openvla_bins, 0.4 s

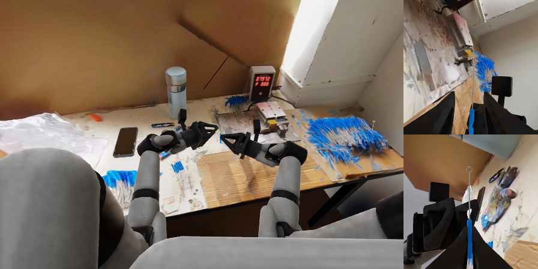R 79 11 724, -85 -35 38, 19 47 86, 4. L 44 -17 735, 82 -28 50, 33 -47 -82, 29. Base. Camera 629, 0 -70 -72

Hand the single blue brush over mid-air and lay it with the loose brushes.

128 128 128 128 128 128 1 137 124 134 128 130 133 81 128 128 128
